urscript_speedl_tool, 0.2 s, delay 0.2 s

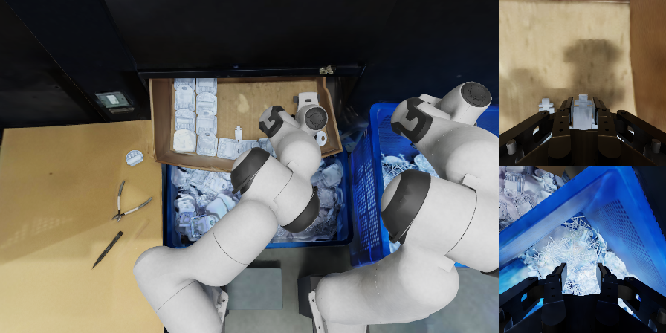R 535 1017 472, 7 99 12, 60 -14 79, 40. L 197 1220 659, 1 87 49, 100 -3 4, 25. Camera 1622, -1 94 35, 100 1 0

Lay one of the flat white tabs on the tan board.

speedl(in_tool([0.000, 0.000, 0.000, 0.00, 0.00, 0.00]), a=5) # right
rq_move(135) # right
speedl(in_tool([-0.001, 0.000, 0.005, 0.00, 0.00, 0.00]), a=5) # left
rq_move(255) # left
